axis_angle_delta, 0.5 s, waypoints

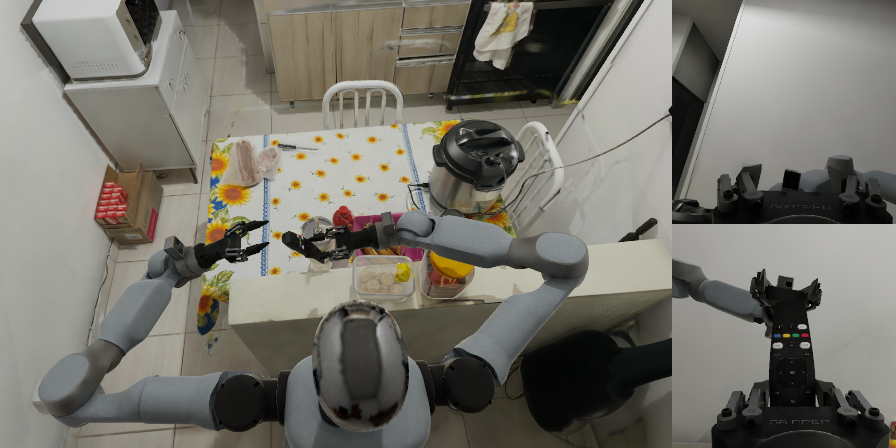R 391 88 242, -4 99 -13, 100 4 0, 45. L 388 186 349, 12 -93 34, -98 -6 17, 69. Camera -128 30 1229, 51 -2 -86, -7 -100 -2

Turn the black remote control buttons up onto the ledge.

right position: -0.7 -0.2 -2.9; rotation: -0.99 0.03 -0.14 4.9; gripper: 3.3
left position: -0.8 0.8 0.7; rotation: -0.28 0.96 0.04 2.0; gripper: 7.0
